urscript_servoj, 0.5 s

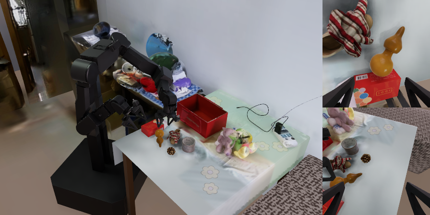R joints 4 3 -3 -137 0 -5 79, 342 -240 204, 81 -10 -58, -12 -99 0, 99. L joints 57 -5 -73 79 71 35 -85, 425 -80 98, -15 -23 -96, -51 -82 27, 78. Camera 903 -1472 1230, -28 78 -56, 94 33 0
servoj([0.0629, 0.0579, -0.0451, -2.3980, 0.0020, -0.0938, 1.3826]) # right
rq_move(2) # right
servoj([0.9911, -0.0876, -1.2763, 1.3718, 1.2330, 0.6172, -1.4918]) # left
rq_move(56) # left

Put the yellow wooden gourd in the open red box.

servoj([0.9755, -0.0806, -1.3841, 1.3352, 1.3358, 0.6174, -1.3604]) # left
rq_move(53) # left
